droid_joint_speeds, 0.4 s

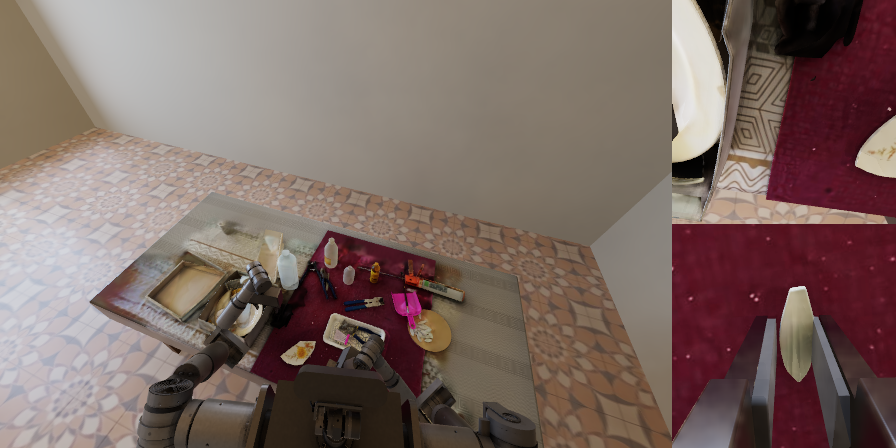R joints 124 -97 -133 -102 28 109 -10, 261 17 61, 14 32 -94, 93 -37 1, 12. L joints -125 -84 124 -113 -33 135 -47, 451 329 171, 0 0 -100, -8 -100 0, 80. Camera -78 13 1263, 70 4 -71, 9 -100 3

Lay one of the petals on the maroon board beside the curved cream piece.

[0.10, -0.57, -0.25, 0.76, -0.27, -0.39, 0.10, 0.91, 0.00, 0.00, 0.00, 0.00, 0.00, 0.00, 0.00, 0.00]
